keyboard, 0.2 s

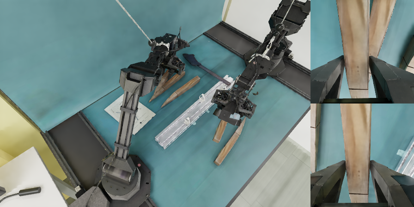R 290 693 420, 3 100 3, -87 1 49, 26. L 55 730 659, -2 100 -3, 84 0 -54, 26. Camera 792, 0 83 56, 100 0 0

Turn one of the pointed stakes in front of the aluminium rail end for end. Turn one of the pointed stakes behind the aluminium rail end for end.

R> q22 x26 L> q23 x26
